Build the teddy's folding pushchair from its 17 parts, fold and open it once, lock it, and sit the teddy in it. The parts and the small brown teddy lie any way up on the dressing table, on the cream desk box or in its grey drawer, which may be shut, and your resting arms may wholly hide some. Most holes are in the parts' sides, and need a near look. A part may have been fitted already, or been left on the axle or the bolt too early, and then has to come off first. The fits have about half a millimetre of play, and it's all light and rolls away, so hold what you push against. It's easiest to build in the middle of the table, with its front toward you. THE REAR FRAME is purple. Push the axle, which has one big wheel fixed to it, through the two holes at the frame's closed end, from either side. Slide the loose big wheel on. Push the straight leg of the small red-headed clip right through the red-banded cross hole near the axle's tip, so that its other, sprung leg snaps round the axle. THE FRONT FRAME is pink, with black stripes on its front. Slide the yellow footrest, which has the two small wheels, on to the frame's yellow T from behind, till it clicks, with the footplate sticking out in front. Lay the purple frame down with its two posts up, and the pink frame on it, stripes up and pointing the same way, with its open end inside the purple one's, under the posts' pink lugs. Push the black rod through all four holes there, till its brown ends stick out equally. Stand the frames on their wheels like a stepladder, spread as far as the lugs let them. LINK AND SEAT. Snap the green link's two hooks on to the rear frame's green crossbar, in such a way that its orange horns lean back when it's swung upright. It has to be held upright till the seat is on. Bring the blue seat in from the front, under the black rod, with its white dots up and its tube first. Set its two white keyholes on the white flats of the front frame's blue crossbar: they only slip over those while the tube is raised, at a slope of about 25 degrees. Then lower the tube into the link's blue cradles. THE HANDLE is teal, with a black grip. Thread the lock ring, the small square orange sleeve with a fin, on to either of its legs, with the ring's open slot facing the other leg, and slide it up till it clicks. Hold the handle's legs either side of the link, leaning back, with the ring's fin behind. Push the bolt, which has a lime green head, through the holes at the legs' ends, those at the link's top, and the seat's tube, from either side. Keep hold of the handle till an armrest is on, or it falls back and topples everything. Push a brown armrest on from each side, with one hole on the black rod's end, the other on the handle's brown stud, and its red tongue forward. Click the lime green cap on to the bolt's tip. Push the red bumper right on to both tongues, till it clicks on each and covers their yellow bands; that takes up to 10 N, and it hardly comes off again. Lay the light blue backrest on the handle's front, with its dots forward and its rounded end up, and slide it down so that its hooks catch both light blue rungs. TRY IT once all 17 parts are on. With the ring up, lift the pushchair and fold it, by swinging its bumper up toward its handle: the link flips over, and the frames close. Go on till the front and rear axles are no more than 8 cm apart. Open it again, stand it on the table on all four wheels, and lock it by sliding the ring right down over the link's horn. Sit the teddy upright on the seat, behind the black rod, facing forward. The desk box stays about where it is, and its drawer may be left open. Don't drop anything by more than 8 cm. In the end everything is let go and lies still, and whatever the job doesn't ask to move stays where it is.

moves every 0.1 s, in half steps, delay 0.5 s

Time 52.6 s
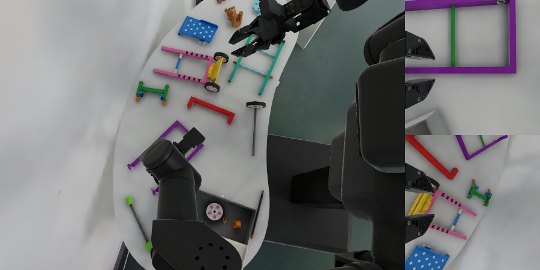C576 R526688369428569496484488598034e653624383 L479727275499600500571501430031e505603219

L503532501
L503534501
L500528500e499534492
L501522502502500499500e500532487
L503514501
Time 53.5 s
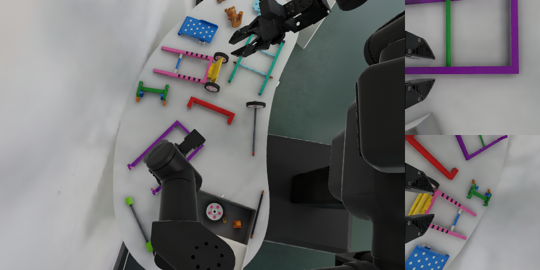C576 R526688369428569496484488598034e653624383 L480733275499600500571501430031e505609219

L500510500e500524489
L503508501
L501504502500500500470
L497502499500500500470
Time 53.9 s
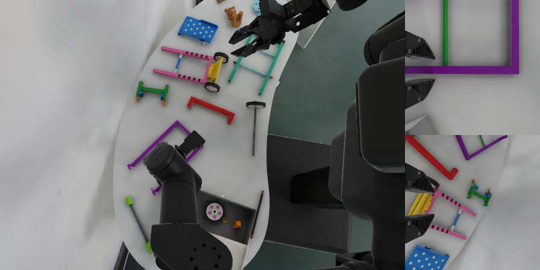C576 R526688369428569496484488598034e653624383 L480736275500600501571501430031e505613218

L496500500500500500479
L498500501500500500489
L498500501500500500489
L498500501500500500489
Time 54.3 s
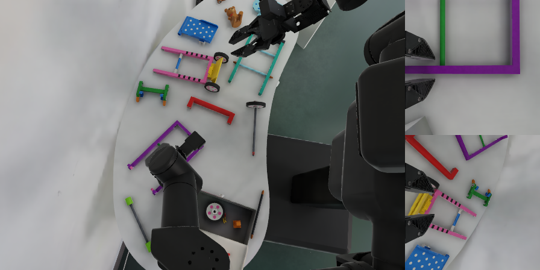C576 R526688369428569496484488598034e653624383 L480738276500600501571501430027e505616217

hold
hold
hold
hold
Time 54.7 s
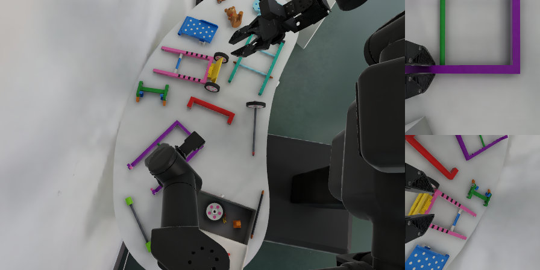C576 R526688369428569496484488598034e653624383 L480738275500600501571501430012e505616217

R519516482501504497500 L499476498500502500490
R538530464501506497500 L500452496500504500490
R550540445500506496500 L496438495500504500490
R535530461499506496500 L495456498
R533528458499504496500 L496458489502510499490
R540532459501506497500 L499454475503520497490e505468456
R552540444499508496500 L492446467501522497490e507464450
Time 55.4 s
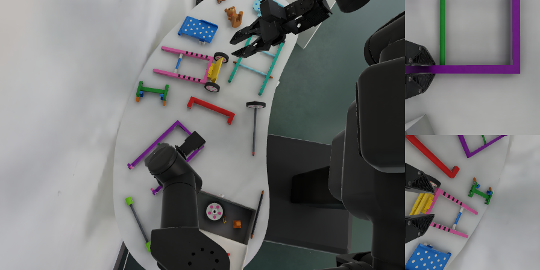C576 R528690368428570499486487598034e653624382 L481736275500600501570500429012e505614216

R536530461499506496500 L494462479501514497490
R535528457498504494500 L496474478502516499490
R539530457501506497500e500494500 L498480467501520497490
R548538441499506496500e500496500 L496478456500522496490
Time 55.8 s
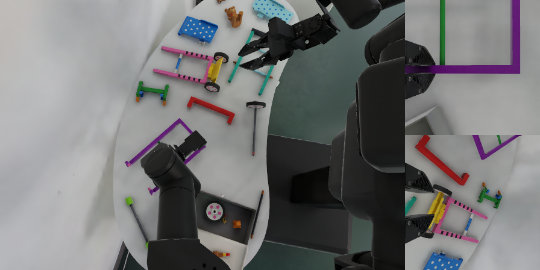C576 R535696361429571503490486598034e657624378 L481726273502600501566500425012e505608212

R539532455496504495500 L494484472501514497490
R535528457496504495500 L491490469502512499490
R539532457501508497500 L495494463501520497490
R548540446500508496500 L491496454501522497490
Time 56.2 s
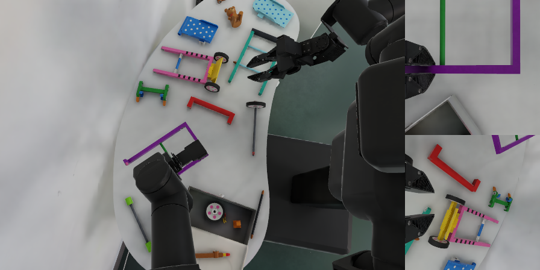C576 R543703353431572509496484599034e660624376 L480719267504600502553499415012e506603205

R533530458499504496500e493516503 L492496469502514499490
R528526462497504497500e493518503 L494496472502512499490
R529526463499504498500 L495496474501516497490
R535528461499504496500 L492498473501514497490
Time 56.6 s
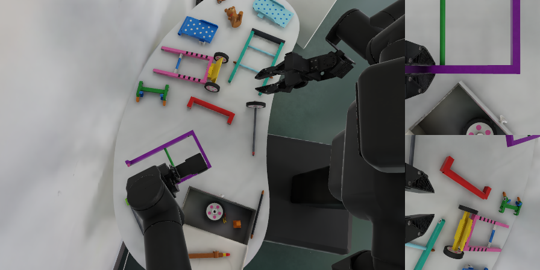C576 R550708346433573512500484599034e660624375 L480718262507600502542499409012e507601200

R527522469499506498500 L493498477500510500490
R519518476 L497500482500508500490
R513512482 L498498488501506497490
R505504492 L495496487501508497490
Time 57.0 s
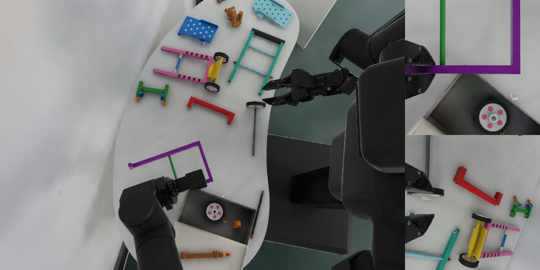C576 R557714339435574515504483599034e659628374 L480717255509600502530499405012e508601196

L496498482502510499490
L498500484502512499490
Re491506510 L498500484499510498490
Re489506511 L496500484499510498490
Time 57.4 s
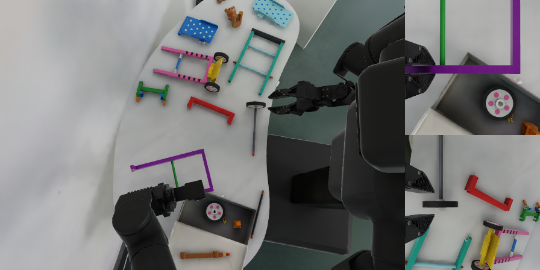C576 R562718334436575517506483598034e661631371 L480717251511599502522499403012e508601195

L498502484501510497490
L498502490502506499490
L499500496
hold
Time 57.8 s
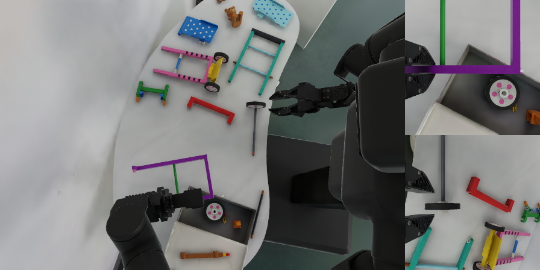C576 R563719333436575517507483598034e661631371 L479717248512599502515500401012e509601194

hold
hold
hold
hold
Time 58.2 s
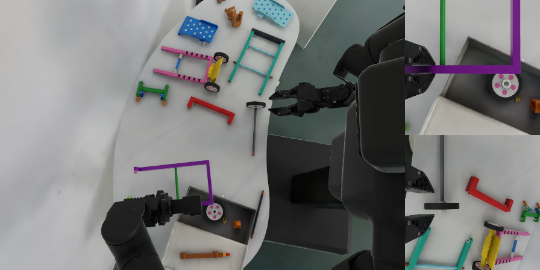C576 R563718333436575517506483598034e660632372 L479717246513599501509500400012e509602194

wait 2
R490512502502500499500
R480520503
R476520505
R480516503
R485512501
R488510502
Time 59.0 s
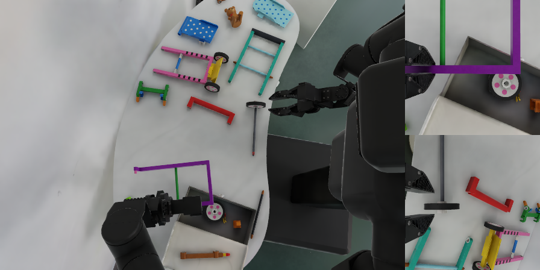C576 R563719333436575517506483598034e660632372 L479717246513599501509500400012e509602194

R490510502
R490512502
R492510501
R492508501
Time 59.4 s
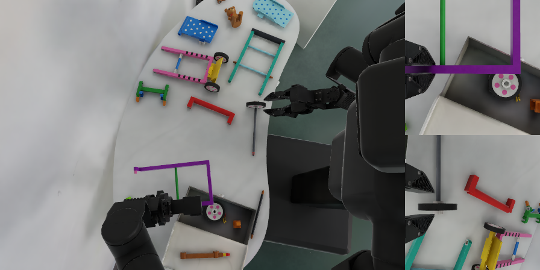C576 R559723334437575518506482598034e659637371 L479717246513599501509500400012e509602194

R494506500e491510504
R497504499500500500466e491508505
R498500501502500499466
R500500500500500500476
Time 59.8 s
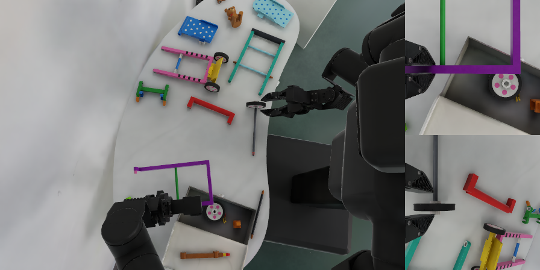C576 R557725334436575518506482598034e658640370 L479717246513599501509500400012e509602194

R500500500500500500489
R500500500500500500489
R500500500500500500489
hold
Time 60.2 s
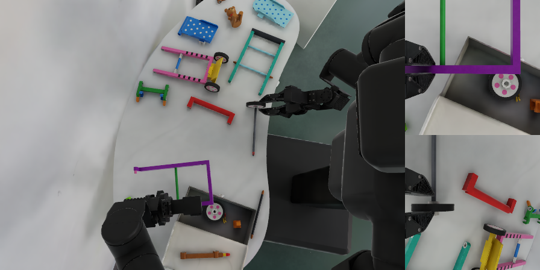C576 R556726334437575518506482598018e657641370 L479717246513599501509500400012e509602194

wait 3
L506500528
L511500558
L517500568
L518504566
L517504568
L517502566
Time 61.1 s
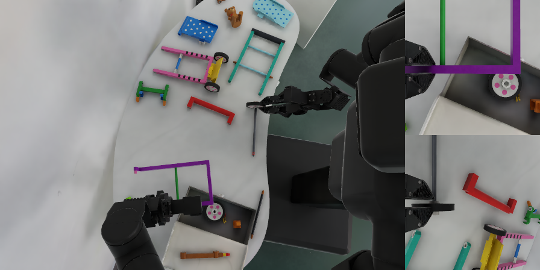C576 R556726334437575518506482598012e657642370 L479717246513599501509500400012e508602195

L514502565
L511502564
L513502563
L508502538
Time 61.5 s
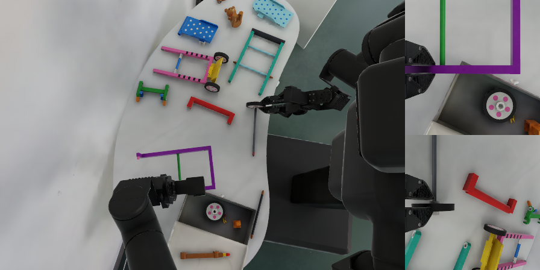C576 R556726334437575518506482598012e657642370 L481717259512599501510500400012e507602202

L507502529
L505502530
L508502533
L505502526e499520509
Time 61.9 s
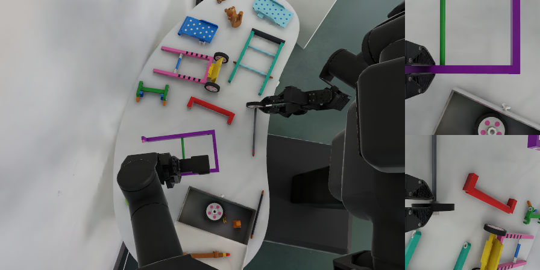C576 R556726334437575518506482598012e657642370 L484717272513599501509500400012e505603211

L505502519e500522504
L505502519
L504502516
L502502516
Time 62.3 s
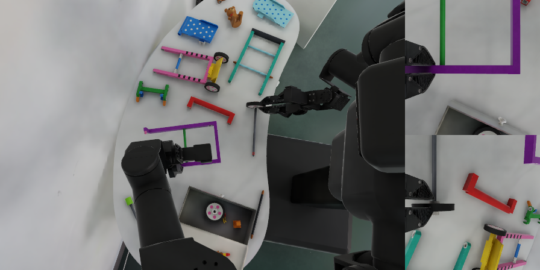C576 R556726334437575518506482598012e657642370 L485717279513599501509500400012e505605215

L504502516
L503502514e501520502
L503502507e499518496
L501502504
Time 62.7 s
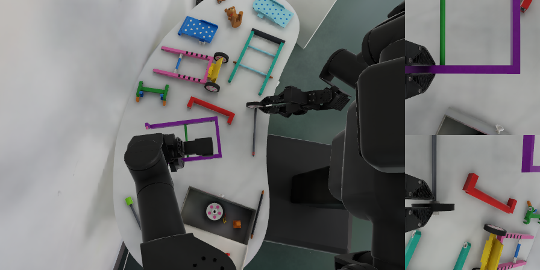C576 R556726334437575518506482598012e657642370 L486717283513599501509500400012e505607217

hold
hold
hold
hold
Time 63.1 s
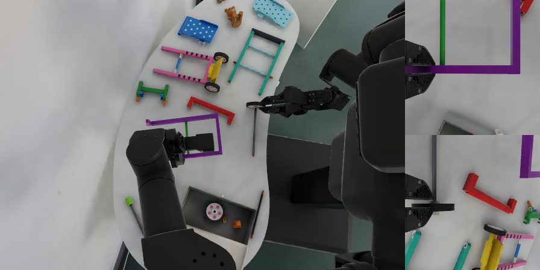C576 R556726334437575518506482598012e657641370 L487717285513599501509500400012e505608218

R498464507
R499428513
R492416546499498496490
R492428576497496493490
R484440587500496496490
R486454576502496495490
R486460571502496493490
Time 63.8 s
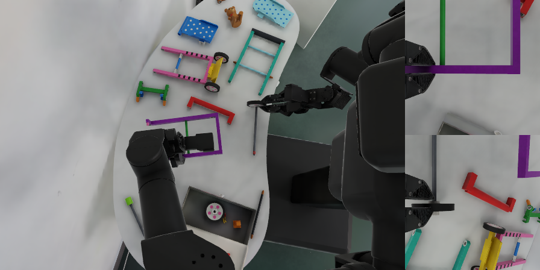C576 R556722335437576518507483598012e657638372 L487717285513599501509500400012e505609218

R476462571500498496490
R466466573500498496490
R461472572500498496490e474488527
R448476571501498497490
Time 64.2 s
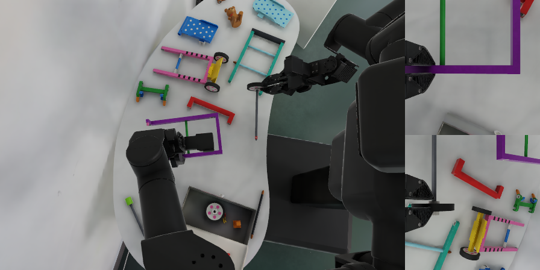C576 R554709347440579513504486599012e657623378 L487717285513599501509500400012e505609218

R446484565500496496490
R442486561498496494490
R463490538
R458494535499498498490
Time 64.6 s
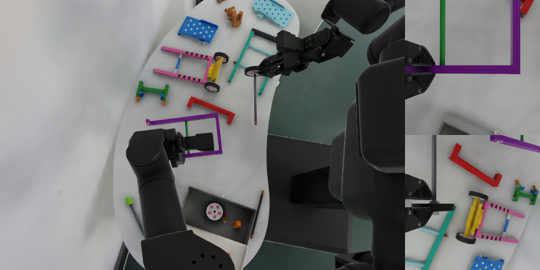C576 R551703359445583510501489599012e656618380 L487717285513599501509500400012e505609218

R450500536498496494490
R433498549498496494490
R459498528
R456502519499498496490
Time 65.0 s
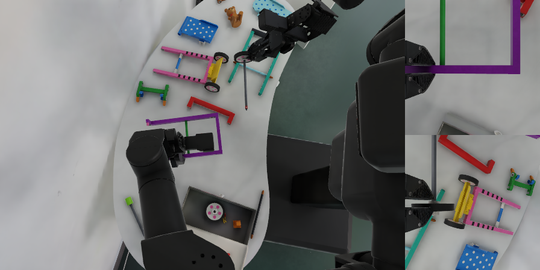C576 R542701371448585507499491600012e647617388 L487717285513599501509500400012e505609218

R443510513497496493490
R428510519497496493490
R434516499495496491490
R444520483496496491490
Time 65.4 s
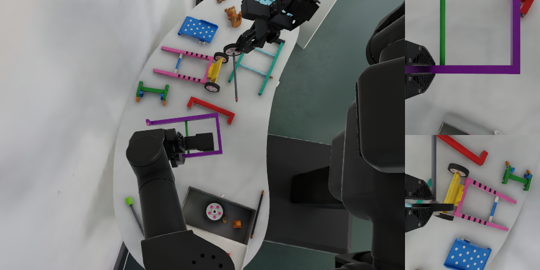C576 R532701378451587504496493600012e636616395 L487717285513599501509500400012e505609218

R456520474497496493490
R465518481498498494490
R478514487
R486510486499498496490
